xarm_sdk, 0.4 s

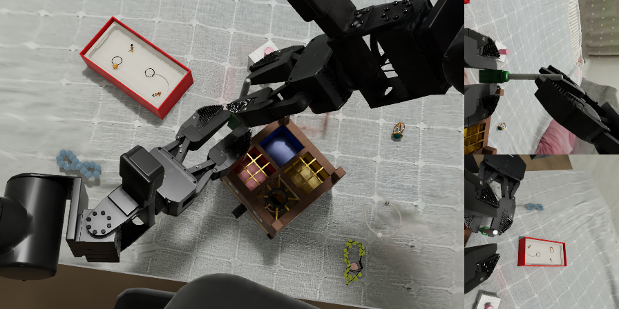R 411 59 237, 2 69 -73, 91 -31 -27, 39. L 389 71 164, 79 -56 -25, -57 -82 4, 20. Camera 154 39 867, 26 4 -97, 14 -99 0
right.set_servo_cartesian([411.1, 58.6, 237.4, -159.7, -39.3, 58.0])
right.set_gripper_position(407)
left.set_servo_cartesian([389.3, 70.5, 164.3, 170.4, -75.1, -25.7])
left.set_gripper_position(204)

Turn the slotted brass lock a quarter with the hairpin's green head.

right.set_servo_cartesian([411.8, 59.3, 237.5, -159.7, -39.3, 57.6])
right.set_gripper_position(0)
left.set_gripper_position(0)
